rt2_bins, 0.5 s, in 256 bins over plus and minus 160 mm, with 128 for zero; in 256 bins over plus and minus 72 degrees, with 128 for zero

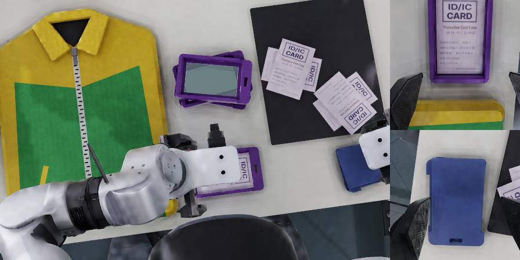R 164 -260 42, -9 41 -91, 98 18 -1, 67. L 166 1 40, -2 -34 -94, -100 0 3, 82. Camera 93 17 987, 15 -2 -99, -14 -99 0

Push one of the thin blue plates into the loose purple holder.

0 127 128 128 128 128 128 45 128 128 128 128 128 128 0
